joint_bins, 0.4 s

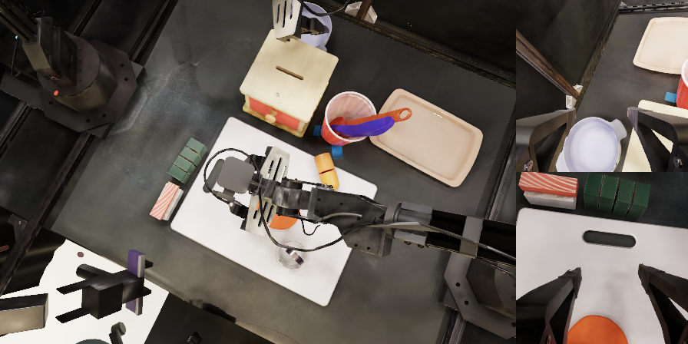R joints 7 20 16 -13 12 11, -62 70 73, -4 67 -74, 99 13 7, 57. L joints 32 1 25 5 13 15, 277 53 181, 42 -65 -63, -90 -34 -26, 58. Camera -137 -9 707, 18 8 -98, 43 -90 0

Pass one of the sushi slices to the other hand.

130 118 138 76 126 213 254 119 119 123 83 156 196 255
